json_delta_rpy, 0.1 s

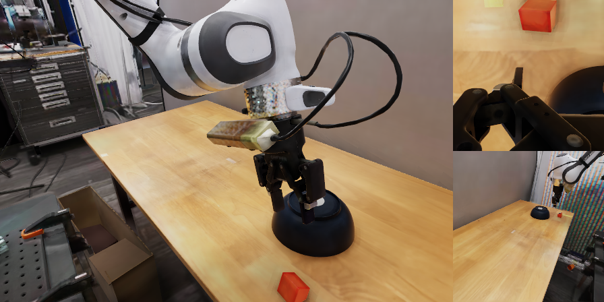R 555 -248 118, -3 -31 -95, 1 95 -31, 70. Camera 274 -529 443, 44 77 -46, 85 -52 -6

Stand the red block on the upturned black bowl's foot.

{"arm": {"position": {"x": -3.0, "y": -5.8, "z": -0.8}, "rotation": {"roll": 1.1, "pitch": 0.0, "yaw": -0.1}}}
